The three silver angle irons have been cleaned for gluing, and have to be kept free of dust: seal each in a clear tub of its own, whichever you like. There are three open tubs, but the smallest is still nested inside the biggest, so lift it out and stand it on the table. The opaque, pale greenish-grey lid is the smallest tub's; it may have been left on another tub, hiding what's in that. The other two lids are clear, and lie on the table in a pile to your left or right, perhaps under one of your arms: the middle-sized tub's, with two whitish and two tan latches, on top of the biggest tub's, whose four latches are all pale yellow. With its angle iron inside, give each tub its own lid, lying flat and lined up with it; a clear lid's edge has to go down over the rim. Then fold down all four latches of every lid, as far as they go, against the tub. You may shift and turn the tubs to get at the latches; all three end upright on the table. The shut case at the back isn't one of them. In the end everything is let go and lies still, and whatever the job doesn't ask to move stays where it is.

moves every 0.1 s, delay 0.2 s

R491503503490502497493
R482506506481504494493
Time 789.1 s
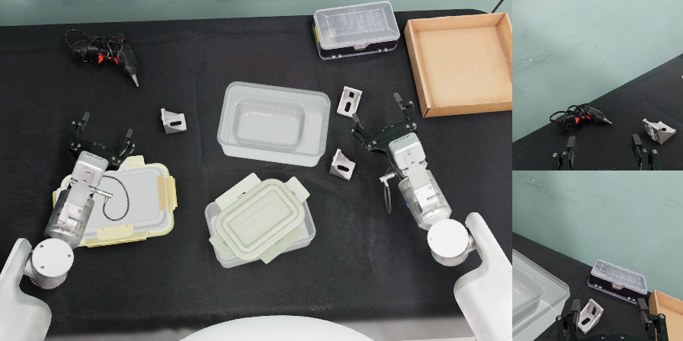C568 R552734375465506594589470535070e600711241 L438738369522511597591534475070e407709229

R470499509475505491484
R466501511471506491487
R473494508482504494492
R470491510481504494487
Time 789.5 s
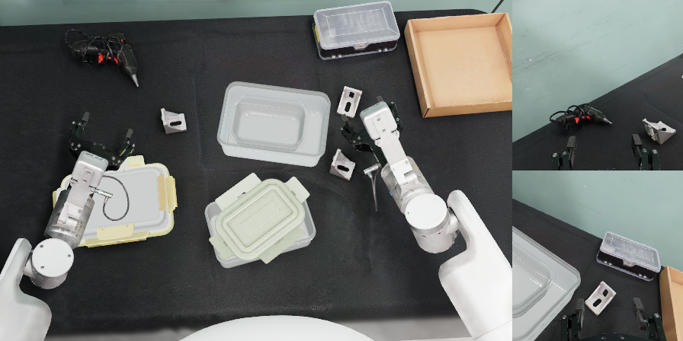C568 R544741377477546586588472538054e595710249 L438738369522511597591534475070e407709229

R469506509469506490489
R458496515469506490482
R459496515469506490488
R473496514475505490487
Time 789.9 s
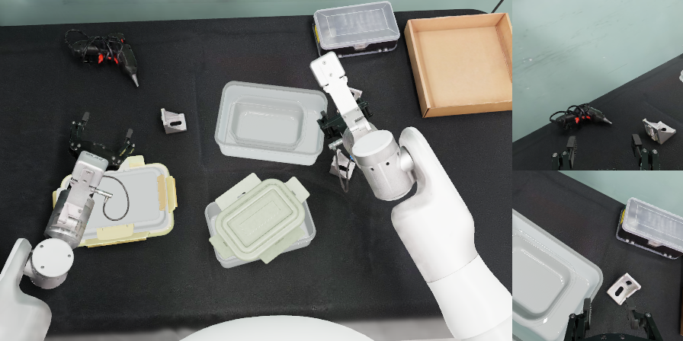C568 R531743379490577563588478541039e581702270 L438738369522511597591534475070e407709229

R487498513477506488493e459407560
R499493513485506490500e466432539
R509484515496505493500e481462518
R508490509501502497500
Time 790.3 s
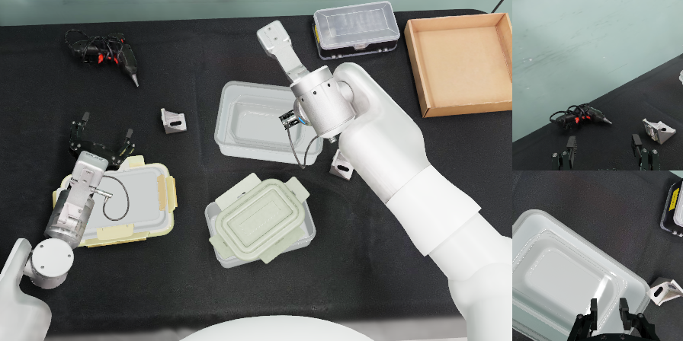C568 R521744382500592539588481543027e569681291 L438738369522511597591534475070e407709229

R502500501
hold
hold
hold
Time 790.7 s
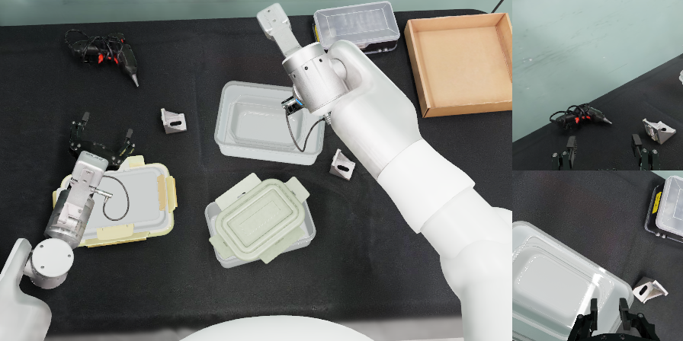C568 R523742383502592539588480542027e566675294 L438738369522511597591534475070e407709229

hold
R498509503
R496518506501499500500
R498520503
R500517501
R500517500e493496501
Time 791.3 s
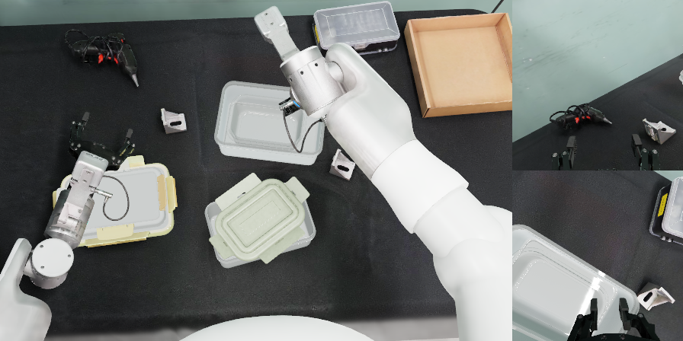C568 R522747385502592540588480543027e564674294 L438738369522511597591534475070e407709229

R500519498e493497501
R504509501500500498473
R501503500500500499473
R500500500500500500484
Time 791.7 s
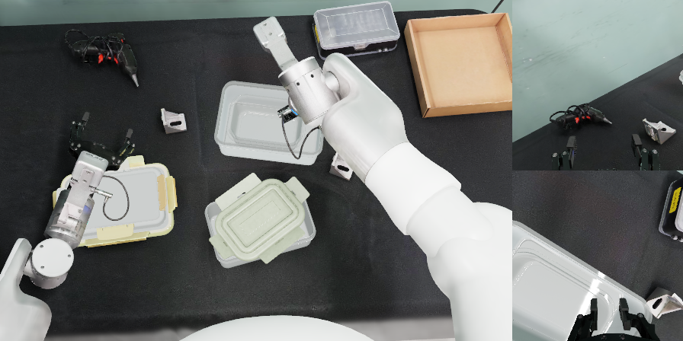C568 R522754384502592540588480543016e562674294 L438738369522511597591534475070e407709229

R500500500500500500484
R500500500500500500484
hold
R500491499497500507490
R499481499493500515490
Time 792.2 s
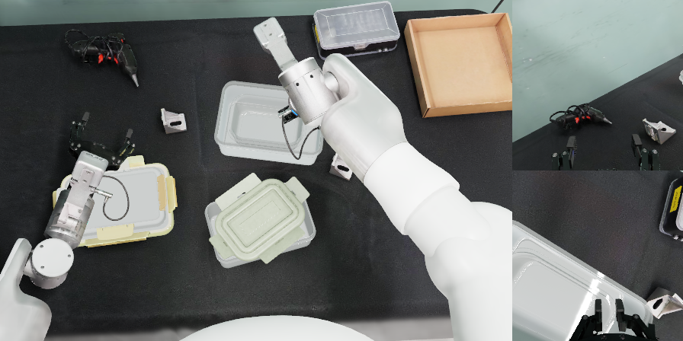C568 R522754384502592540588479543017e562673294 L438738369522511597591534475070e407709229

R502471503494500514490
R503466504497501509487
R501459503499501505487
R499454502500500502487
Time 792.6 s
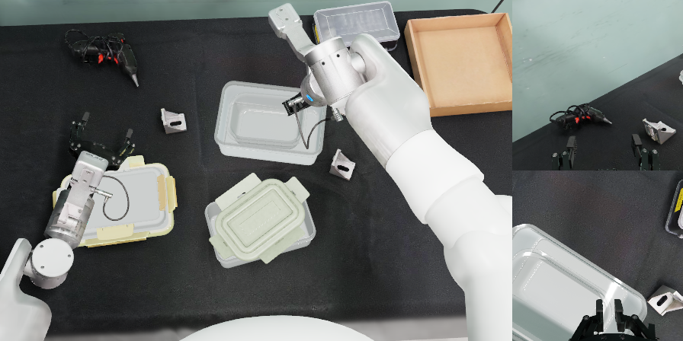C568 R521745384486594531590499544014e568669295 L438738369522511597591534475070e407709229

R508461492e529483499
R518470482e545488493
R534486472
R538495466
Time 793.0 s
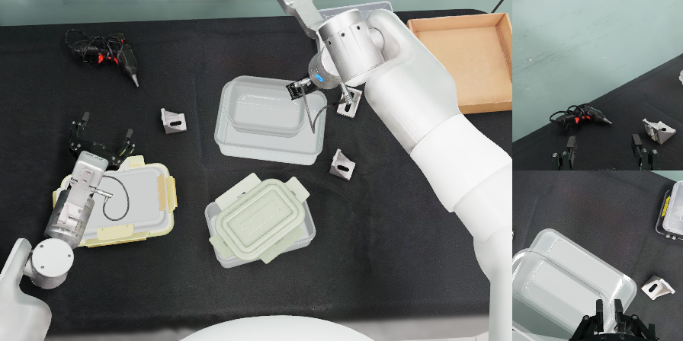C568 R524731380484594531590501544014e578665294 L438738369522511597591534475070e407709229

R538501461
R539501462e553490472
R538500462e549483470
R540499463
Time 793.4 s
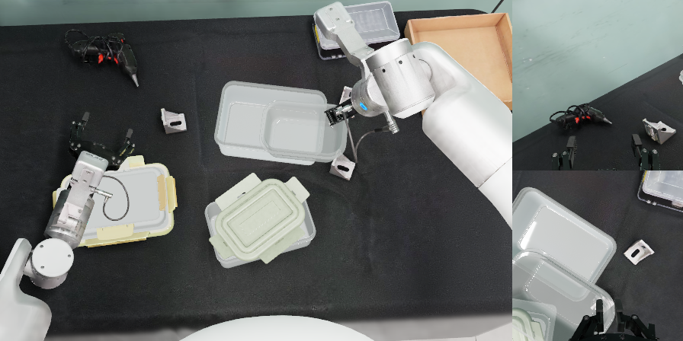C568 R541730363484594531590501544014e602664283 L438738369522511597591534475070e407709229

R539498463
R539499462
R538501461e534487458
R538502461e531486456
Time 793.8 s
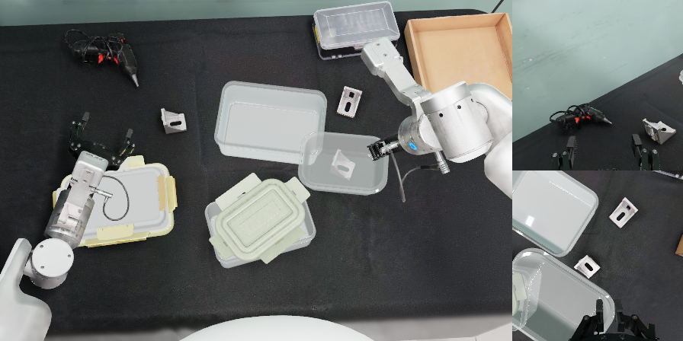C568 R557730348485594531590500544014e618659269 L438738369522511597591534475070e407709229

R535509466
R531517470
R523529474
R518536479
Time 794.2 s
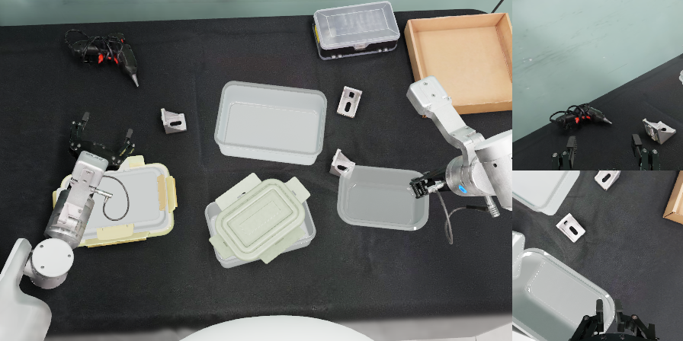C568 R571735336485593532590500544014e627657255 L438738369522511597591534475070e407709229

R512536484
R509534486
R505519492
R503506496
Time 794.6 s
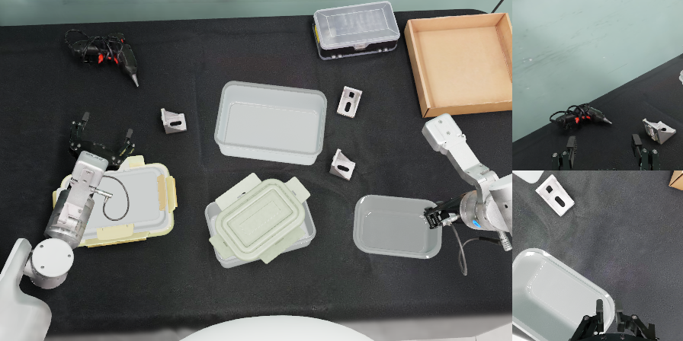C568 R575747331484593532590500544014e629658250 L438738369522511597591534475070e407709229

hold
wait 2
R502505500501501505490
R503510501501501509490
R507512499500501506490
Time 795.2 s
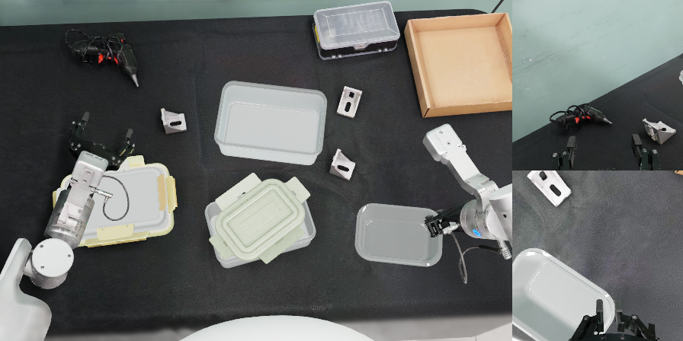C568 R575750330480592532590504544014e630659249 L438738369522511597591534475070e407709229

R504510498
R501505499500500500514
R500502499500500500514
R500501500500500500511
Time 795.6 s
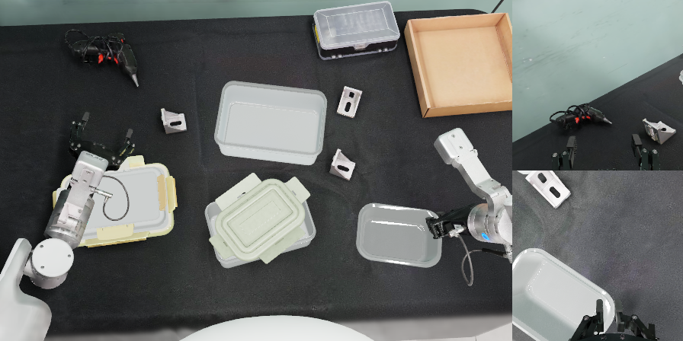C568 R577753330477592533590507543014e630659247 L438738369522511597591534475070e407709229

hold
hold
hold
R499489500499499500500 L503500501491498500500
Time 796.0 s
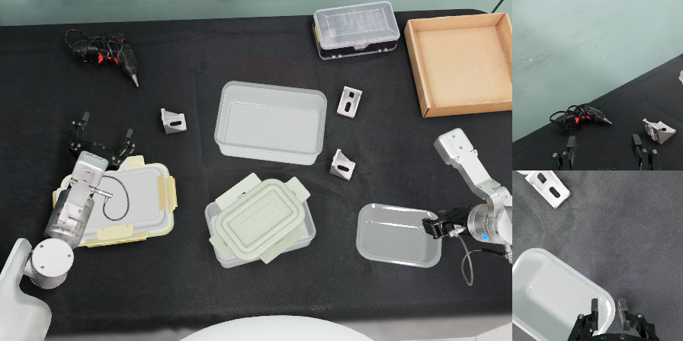C568 R577752330477592532590507543025e630659248 L438739369521515597591533475070e407709230

R497476501499498500500 L505501502482496500500
R483477515500490498507 L510493505475494499500
R471487525499482495507 L511492507470493499500
R461497531498478494511 L514488508468493499500
R459502534498476494508 L514487510469493499500
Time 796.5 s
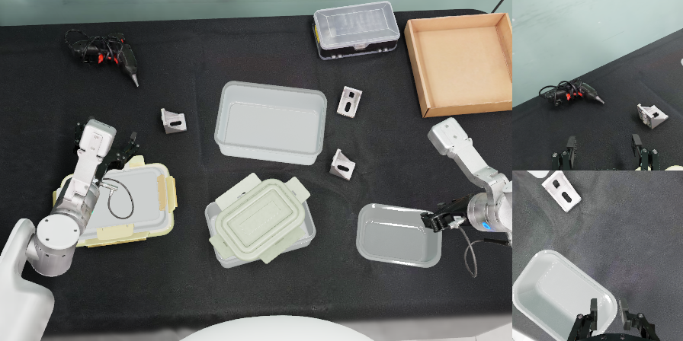C568 R571747334476593527583505555031e627658254 L440742369513548586593523473070e408707238

R458505533497476493511 L516488511469492499500
R459504534498476493508 L516491511468491499500
R459504534498476493511 L524498516478486498495
R460505534498476492508 L523513515479478499495e532464556
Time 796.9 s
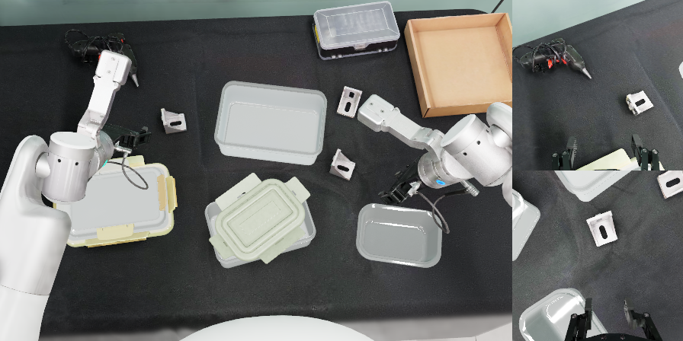C568 R554749346477596515559502581043e612658275 L448740372509580559597507475070e416702259

R467504529498480494508 L533523516494473497490e539491531
R474502523499485495505 L543526517511472497492e539514506
R488501513500493497500 L536526507515483499492
R495500504 L524522500513491500495
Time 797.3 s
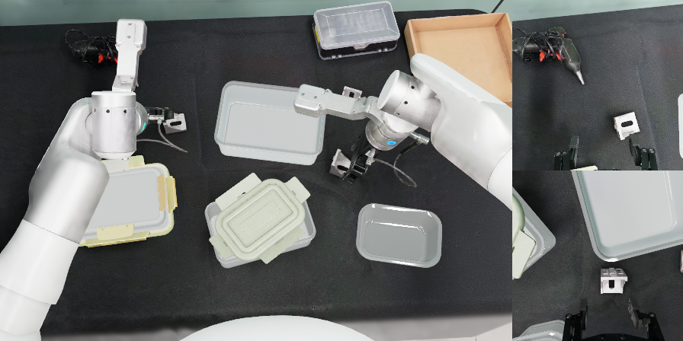C568 R541751357482598506533501594053e593656290 L458745380494581558600502508060e424696271

R502500501 L512511500507495500500
L506507497
hold
hold
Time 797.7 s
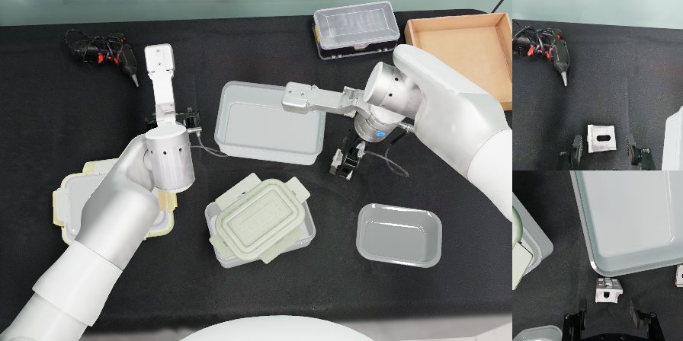C568 R539751358483598505531500595054e589656292 L464751380488574566599500517056e430701268

hold
R500514501 L499514503
R499528502 L498527507
R498531499 L498528506
R498525498 L499520507
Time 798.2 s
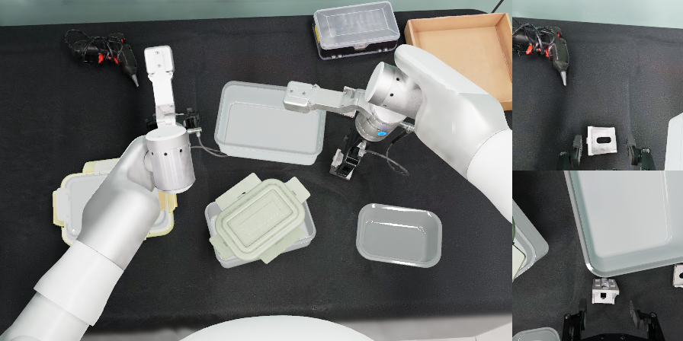C568 R540755359483598506532500595054e588657292 L463757381488574566598500517056e431701269

R498513499500500499460 L500509505500500500460
R498506498500500499460 L501502502500500500460
R499502499500500500460 L501500500500500500460
R499502499500500500466 L501499500500501500460
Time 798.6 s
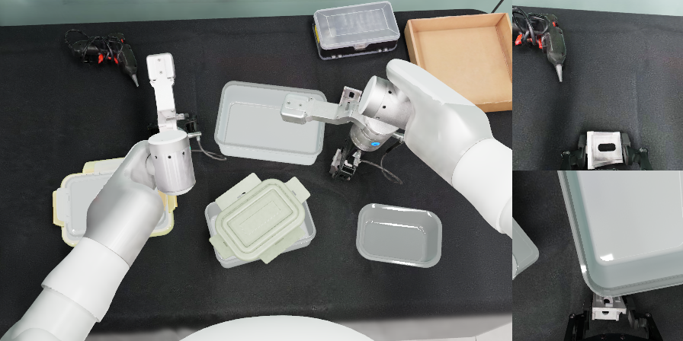C568 R539761359483598506532500595035e585661293 L463762383488574566598500518041e433701270

R499502499500500500466 L501499500500501500460
R499502499500500500466 L501500500500500500460
R499502498
R499502498
R499502498
R499502498
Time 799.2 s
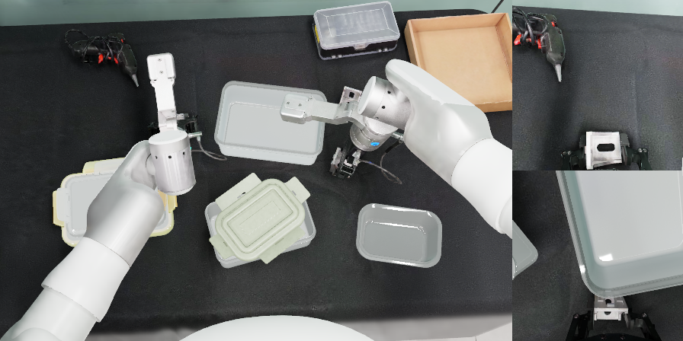C568 R539761359483598506532499595035e585661293 L463762383488574566598500517041e433701270

R499502498
R499501499
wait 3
R500487498 L501485500
R500474498 L502471500500501500490
R507464492500509500490 L510458502501507500490
R514462483501517500490 L516453501501511500490
R520472471501524501490 L532461499501520499490
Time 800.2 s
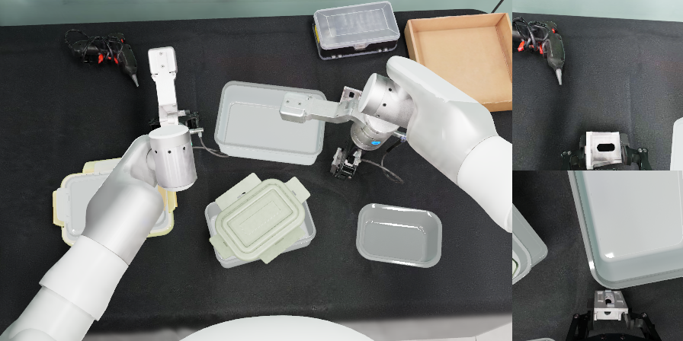C568 R540754356484599506537501593035e591659290 L466753382491575565599501513041e431700270

R523483464501529501490 L544473497501528499490
R525492459500531501490 L548484494501531501490
R525494456500531501490 L548488495501532501490
R530491454500535500490e538499461 L548490495501532501490
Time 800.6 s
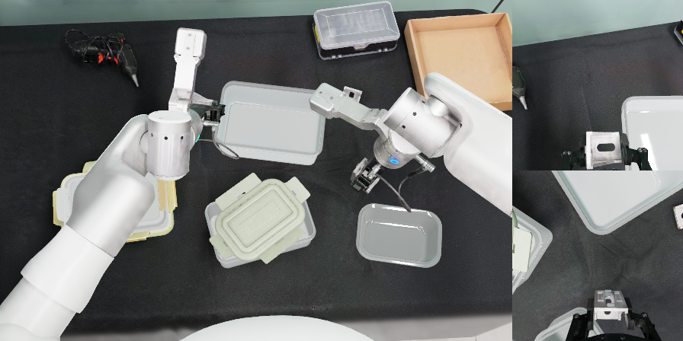C568 R548747344487598512569500573035e607659281 L483742380516575565597499477041e426694274

R536491446499539499490e540490456 L545490496501532502490
R537491446498538499490e536487458 L538491497501526501490
R536492449497534498490e530488461 L531491500501520501490
R523494470498519498490e517492477 L516496500501511501490
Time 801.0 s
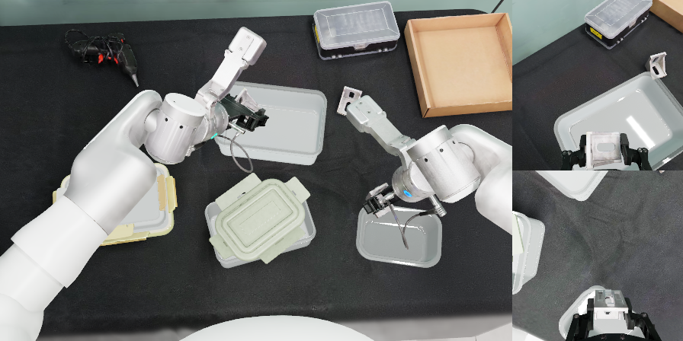C568 R556745331490598518591502541035e617660270 L503738377543574551577499436041e425684281

R507497493500504499490 L503497502501503501490
R500497503
R500498502
R500498502
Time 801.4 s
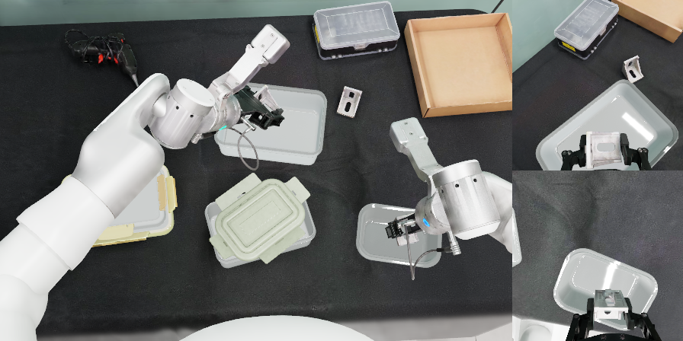C568 R562744323495599516597500526035e623658263 L508737378547574547571500429041e428679284

R500498502
R500498502
R500498502
R500498502
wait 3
R500511501 L502515501
R500522501 L503529502
R500527498 L505540500
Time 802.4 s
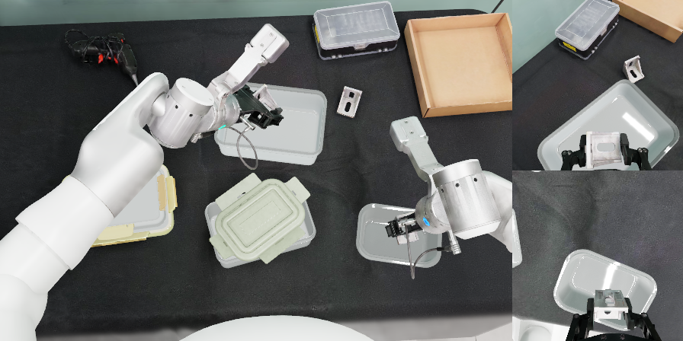C568 R562744324495598518597500526035e623659263 L507738379547574548571501429041e429680284

R500525499 L505542501
R499521500 L506535501
R499519499 L506527501
R500517499 L507520502
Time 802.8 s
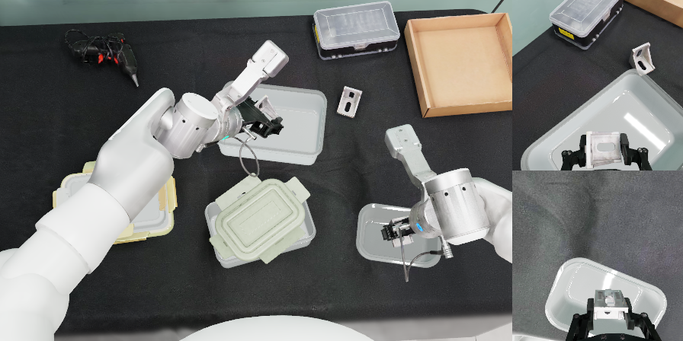C568 R562753325495598518597500526035e621661265 L508754380547574548571501429041e435683284

R500517499 L506519502
R500511500500501500514 L505512500499500500514
R500505499500501500512 L503506499499500500512
R501502499500500500510 L502501499500500500510
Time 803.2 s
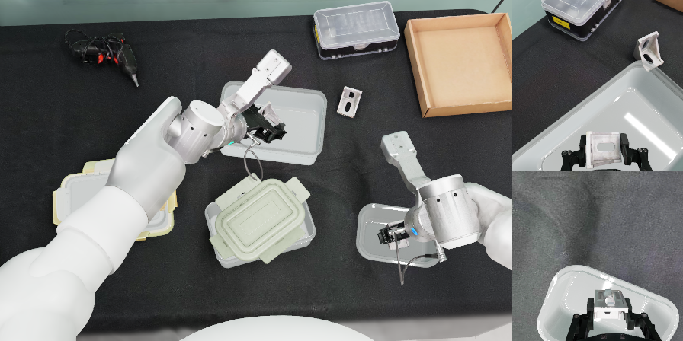C568 R561759325495598518597500525035e620663266 L510760381547574547571500429041e441684284

hold
hold
hold
hold
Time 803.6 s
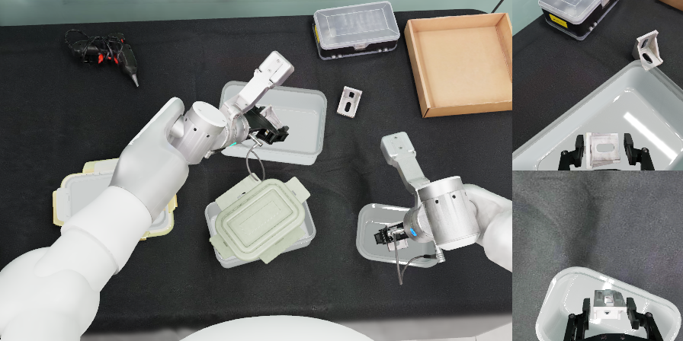C568 R561759325496598518597500525045e620664266 L511760381547574547571500429051e442684284

hold
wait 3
R500486499 L497487497
R500472498 L494473494
R500464502 L493456494
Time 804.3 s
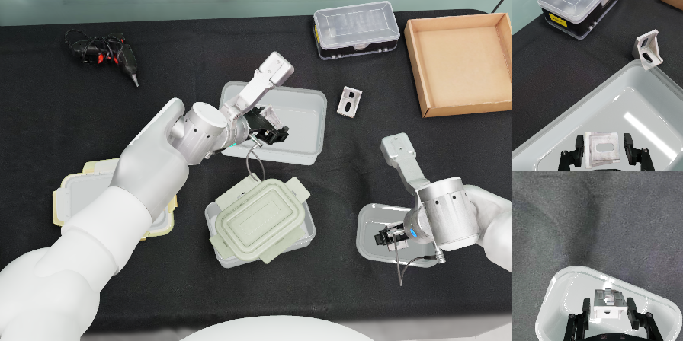C568 R562758323496599517597500525045e621663265 L510759380547575547571501429051e439683284

R500464502 L494446494500500500500
R500478502 L490457477496502505500
R499492503 L485473461492503510500
R500498501 L483485452491504512500
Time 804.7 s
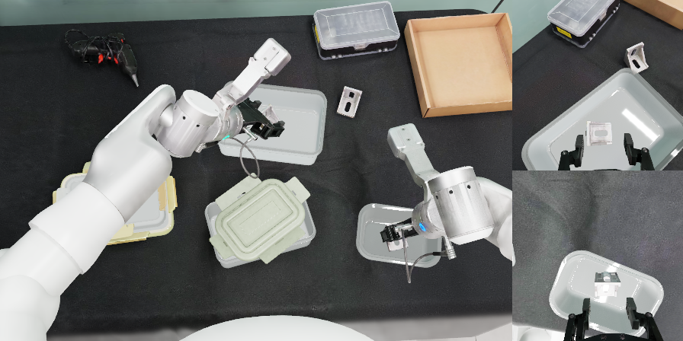C568 R562746323495598517597500525045e623659264 L507743374544578544570500429051e428681283

L483488450490504512500
L483491449490504513506
L484492450490504513506
L479492451490504515506
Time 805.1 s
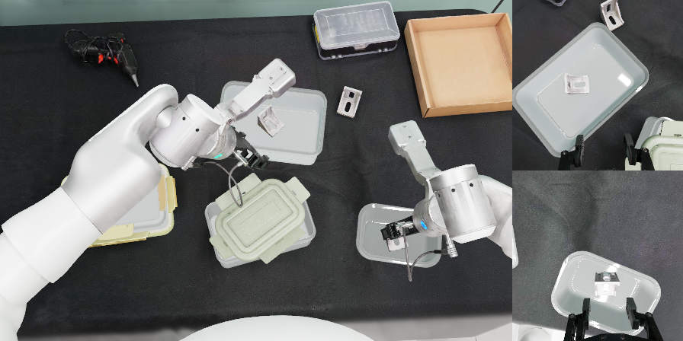C568 R562746323495598517597500525045e623659263 L500739351531591527567500426053e420674283

L476491453491504515500
L477491453491504515500
L478492451491504515500e504447506
L482492462493504512500
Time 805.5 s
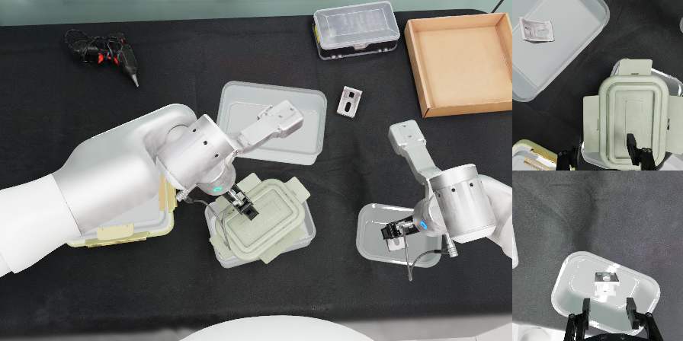C568 R562746324495598518597500525045e623659263 L492737329513599509563499422058e417656286

L486493470495504510500
L492497485497502505500e508477501
L498498497e505486501
L499498503
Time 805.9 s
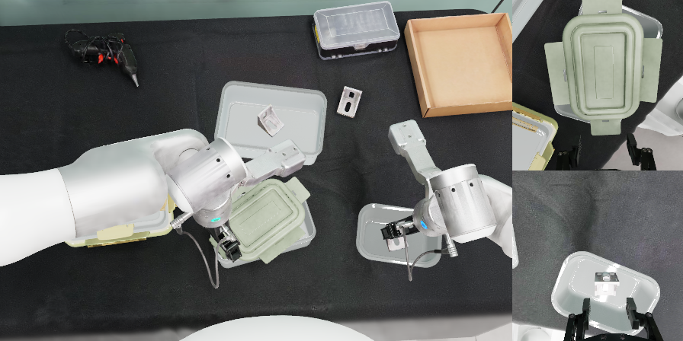C568 R562746324495598518597500525045e623659263 L487735315500600499559499419058e418643287

hold
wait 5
L499509501
L499518502
L500520499e507501503
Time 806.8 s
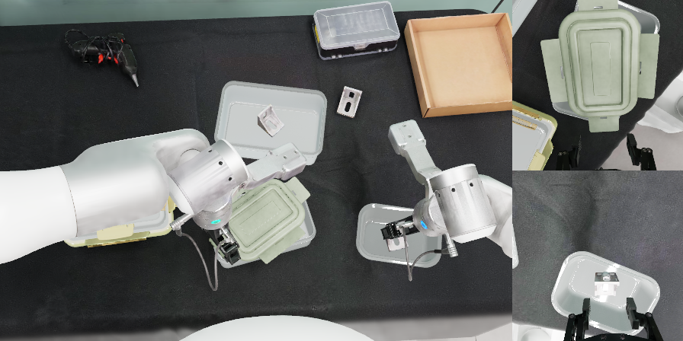C568 R562746324495598518597500525045e623659263 L486736316500600501559501419058e420641288

L501518498e510495503
L498514501
L498514500
L500509498500501500460e509492502
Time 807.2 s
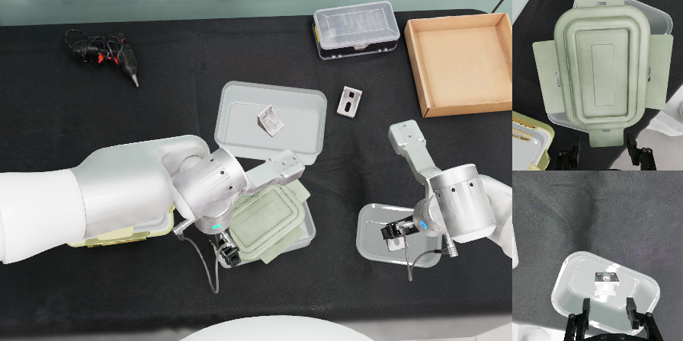C568 R562746324495598518597500525045e623659263 L486743316500600501559501420058e422641288

L500504498500501500460e511484502
L499499501501501501460
L499500500500500501460
L500500499499500500460
